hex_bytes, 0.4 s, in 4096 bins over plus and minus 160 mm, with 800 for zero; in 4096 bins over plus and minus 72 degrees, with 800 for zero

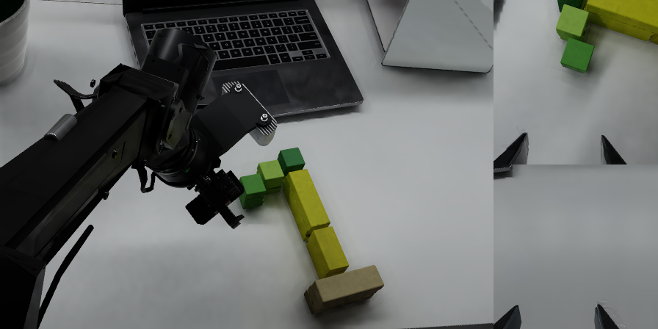R 452 574 360, -9 71 70, 99 0 13, 50. L 69 610 379, 39 88 28, 60 -1 -80, 49. Camera 708, 16 82 55, 98 -19 0

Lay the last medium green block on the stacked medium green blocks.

8008008008008008006D84116834419EB8DF53F6DA
